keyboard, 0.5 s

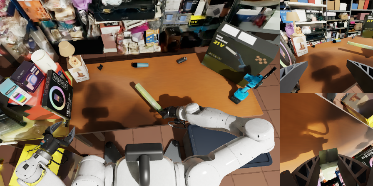R 115 1063 429, -62 71 34, -72 -33 -62, 25. L -415 902 277, 36 26 89, 93 -1 -38, 90. Camera 1153, -2 88 47, 100 2 0

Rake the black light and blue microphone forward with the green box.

R> a6 r19 w14 k12 e14 j24 x25
